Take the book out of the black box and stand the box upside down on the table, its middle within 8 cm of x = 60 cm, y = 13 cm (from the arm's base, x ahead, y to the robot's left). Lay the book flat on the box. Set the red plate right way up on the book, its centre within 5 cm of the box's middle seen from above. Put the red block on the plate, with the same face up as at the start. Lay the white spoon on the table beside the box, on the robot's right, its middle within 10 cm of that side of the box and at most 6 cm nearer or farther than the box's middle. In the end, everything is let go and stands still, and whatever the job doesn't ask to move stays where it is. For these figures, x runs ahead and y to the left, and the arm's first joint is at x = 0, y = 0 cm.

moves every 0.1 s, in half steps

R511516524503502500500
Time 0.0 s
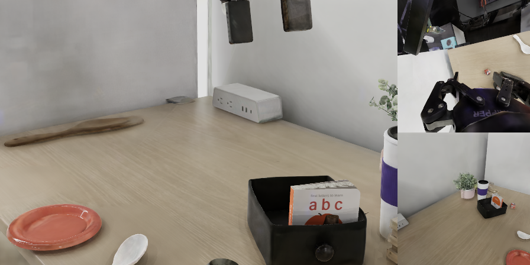C518 R514518365510597476459526588088e398432335

R521532548504506501500
R530546570509510503500
R530542567509510503500
R537542571509510503494
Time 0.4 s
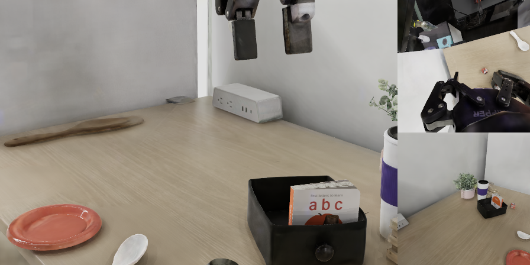C518 R515523371509597478461523589088e402432337

R542542575510512501494
R545544584510512501500
R537536571510510501500
R540538574509512503500
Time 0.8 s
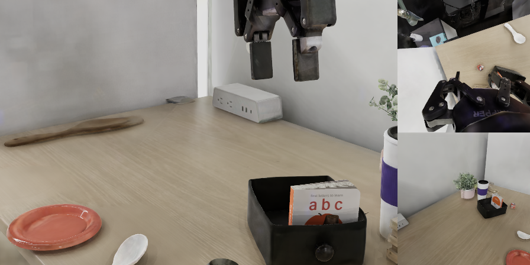C518 R520531381507598482464520591082e411434343

R542540578510512501500
R546544585511514503500
R539536573510512501500
R539538573510512501495
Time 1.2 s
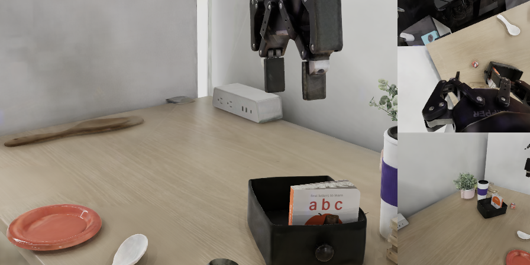C518 R524537390505599485468516594082e419436348

R540540577510512501495
R543544585511512503500
R539536573509510503500
R540540574509512503500
